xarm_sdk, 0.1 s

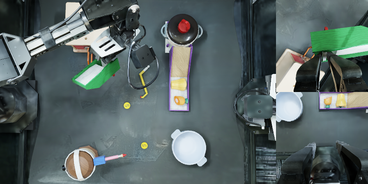R -5 -296 253, -1 34 -94, 100 0 -1, 36. L 137 92 199, -41 32 -86, -60 62 52, 7. Camera -3 1 854, 6 -1 -100, 0 -100 1
right.set_servo_cartesian([-5.3, -295.6, 253.3, -179.7, -19.9, 90.0])
right.set_gripper_position(506)
left.set_servo_cartesian([136.8, 92.4, 199.3, 148.9, -3.3, -133.9])
left.set_gripper_position(92)

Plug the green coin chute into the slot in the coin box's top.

right.set_servo_cartesian([-5.2, -295.6, 253.4, -179.7, -20.0, 90.0])
right.set_gripper_position(494)
left.set_servo_cartesian([211.6, 121.8, 196.1, 157.4, 13.7, -118.0])
left.set_gripper_position(0)
